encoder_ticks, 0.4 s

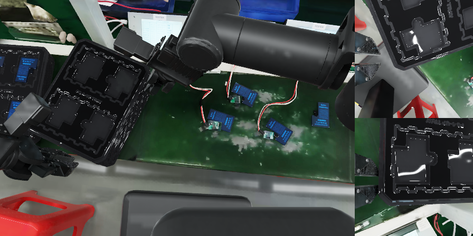R joints -82 -5 94 -79 -90 62 -10, 415 143 105, 9 32 -94, 94 -33 -3, 16. L joints -95 111 -105 -145 71 68 -26, 181 307 161, 0 -40 -92, -63 -71 32, 16. Camera 148 54 844, 23 2 -97, 8 -100 0
1118,1988,3117,1145,1021,2749,1932,16,969,3309,853,401,2850,2819,1755,16

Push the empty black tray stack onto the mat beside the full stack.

1119,1986,3117,1145,1023,2748,1935,16,1095,3277,932,461,2495,2659,1455,16
